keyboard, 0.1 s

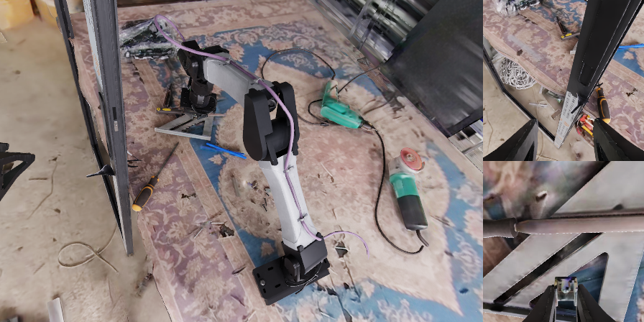R -22 627 528, -9 99 13, 100 9 4, 14. L -273 378 197, 29 57 77, 94 -2 -34, 39. Camera 675, 17 84 51, 98 -20 0

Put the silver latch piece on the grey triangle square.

R> f3 s1 x14 L> x1
